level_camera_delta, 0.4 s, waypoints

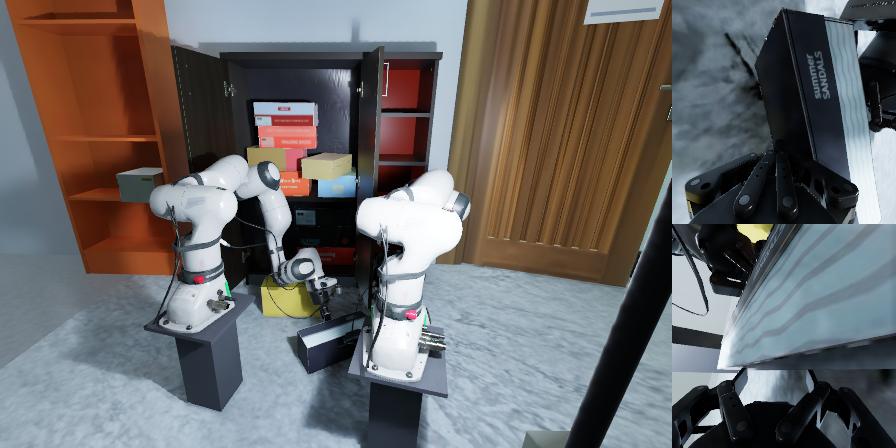R 37 859 976, -86 51 8, 51 81 29, 86. L -25 852 1089, 28 87 -40, 21 -46 -86, 0. Camera 921, 0 33 94, 100 -1 0

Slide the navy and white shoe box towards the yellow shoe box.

R441483521504499505500 L453487463495499505499
